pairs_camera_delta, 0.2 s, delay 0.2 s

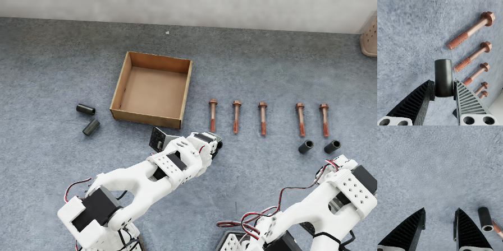R 240 99 496, 23 23 95, -69 -64 33, 21. L 53 31 553, 47 -15 87, 25 -92 -30, 17. Camera 562, 2 -41 -91

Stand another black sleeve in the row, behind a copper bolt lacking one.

R: position x=+0 y=+0 z=+0 rotation rx=+0.0 ry=+0.0 rz=+0.0 grip=+1 | L: position x=+54 y=-4 z=-1 rotation rx=-19.1 ry=+13.0 rz=-30.7 grip=-17
